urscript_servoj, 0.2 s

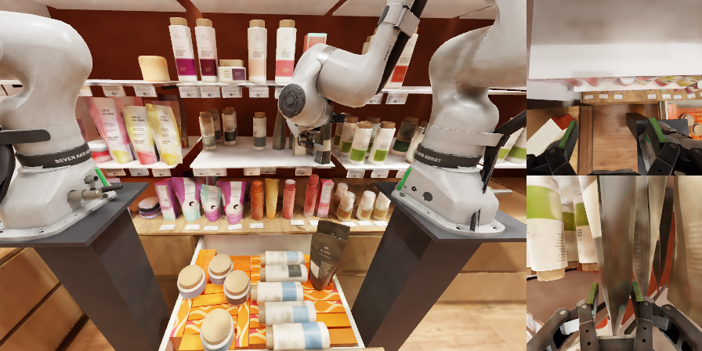R joints 84 7 -6 -153 -62 97 -16, 277 -269 721, 78 -57 -26, 59 81 1, 47. L joints 27 -86 32 -157 15 97 39, 137 683 956, 49 -1 -87, 1 -100 2, 91. Camera -427 -3 851, 89 -3 -46, -2 -100 1
servoj([1.4709, 0.1155, -0.1061, -2.6742, -1.0821, 1.6850, -0.2822]) # right
rq_move(122) # right
servoj([0.4655, -1.5060, 0.5640, -2.7396, 0.2654, 1.6935, 0.6732]) # left
rq_move(0) # left

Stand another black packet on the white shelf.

servoj([1.4897, 0.1064, -0.0867, -2.6635, -1.0452, 1.6667, -0.2909]) # right
rq_move(123) # right
